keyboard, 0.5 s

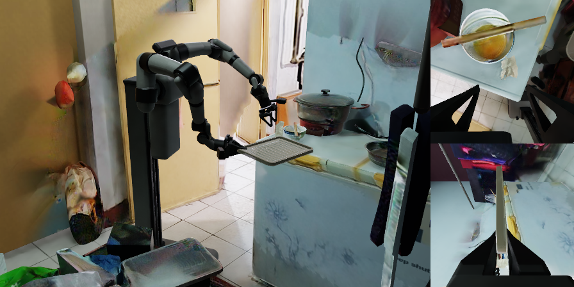R 129 654 1703, 97 10 -22, -10 99 2, 14. L 302 633 2058, 39 91 -15, -37 0 -93, 90. Camera 726, 0 34 94, 100 0 0

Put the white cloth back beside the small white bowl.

R> x14 L> f7 s4 k3 e1 l7
